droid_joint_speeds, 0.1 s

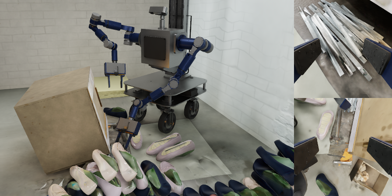R joints 14 69 -28 -108 75 45 30, 361 -149 383, 30 33 -90, 89 -44 14, 86. L joints -112 -113 140 -25 49 48 -97, 575 134 89, 65 14 -75, 19 -98 -1, 74. Camera 1574 1257 960, -70 -63 -34, -67 74 0

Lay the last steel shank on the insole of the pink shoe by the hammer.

[0.00, 0.00, 0.00, 0.00, 0.00, 0.00, 0.00, 0.00, -0.06, -0.05, -0.08, 0.02, -0.15, 0.02, 0.16, 0.14]
